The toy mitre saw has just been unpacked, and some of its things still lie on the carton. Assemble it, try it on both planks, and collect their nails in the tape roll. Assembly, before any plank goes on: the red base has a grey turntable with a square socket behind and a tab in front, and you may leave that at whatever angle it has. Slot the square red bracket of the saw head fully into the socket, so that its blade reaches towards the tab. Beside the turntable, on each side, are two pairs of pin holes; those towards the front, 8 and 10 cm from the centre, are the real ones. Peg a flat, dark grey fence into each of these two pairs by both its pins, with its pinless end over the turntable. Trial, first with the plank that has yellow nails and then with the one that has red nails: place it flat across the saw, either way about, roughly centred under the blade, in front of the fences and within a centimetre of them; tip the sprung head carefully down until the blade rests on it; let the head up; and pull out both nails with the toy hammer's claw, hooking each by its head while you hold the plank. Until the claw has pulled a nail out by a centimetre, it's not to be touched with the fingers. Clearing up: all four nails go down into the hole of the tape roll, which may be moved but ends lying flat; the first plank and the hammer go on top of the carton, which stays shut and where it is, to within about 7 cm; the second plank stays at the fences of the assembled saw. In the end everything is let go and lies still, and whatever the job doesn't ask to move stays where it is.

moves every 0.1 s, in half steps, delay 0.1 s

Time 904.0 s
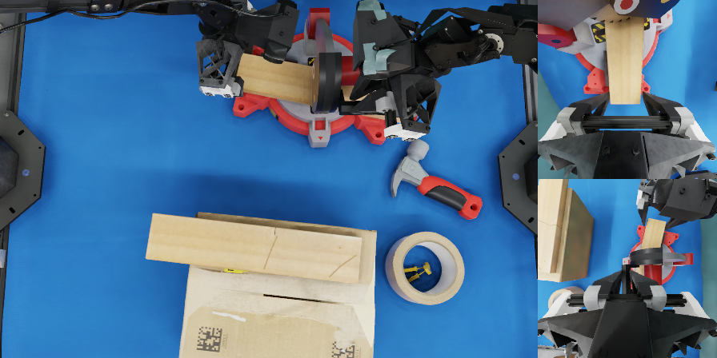C577 R531659316448585500498499600013 L488685333526596490479496402067

R506516498
R506516498
R506518498
R506518498
R506518498
R506518498
R506518498
R506518498
R506518498
R506518498
R506518498
R506518498
R506518498
R506518498499500493500
R506518498499500493500
R504506502 L500500500500500500478
R501494504 L502500499500500500478
R499484508 L500500497498500501485
R497478510 L499500496498500501485
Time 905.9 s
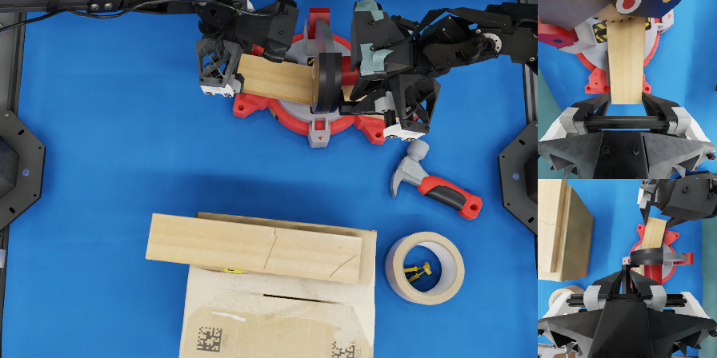C577 R532658316451587499497499600013 L488685333527596491479496402061

R495466517 L500500497500500500485
R495460519
R496456524
R497452528
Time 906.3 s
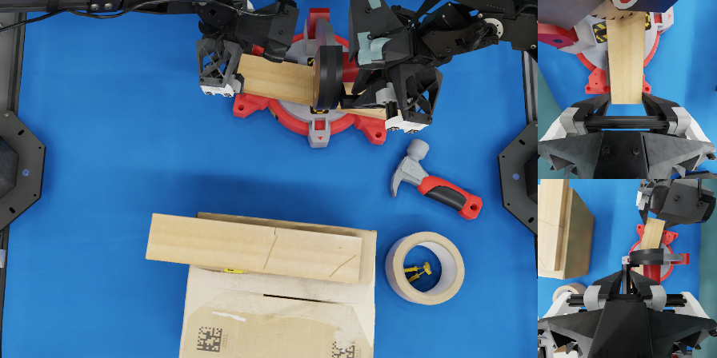C577 R532654317452588498497500600013 L488685333527596491479496402061

R496450531
R496450531
R498448532
R498446530
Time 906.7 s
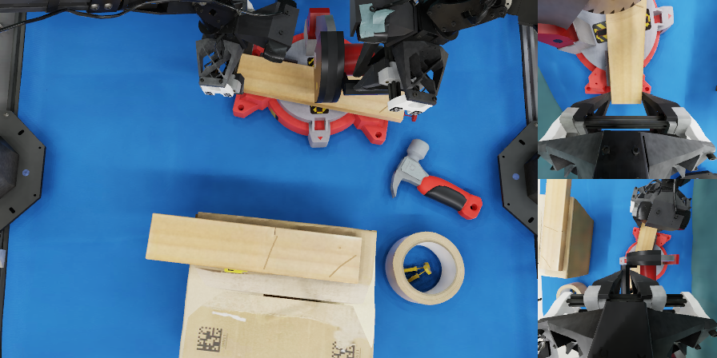C577 R531648321452588498498501600013 L488685333527596491479496402061

R497438522
R498430517
R506428498504502505500
R515428483505506506500
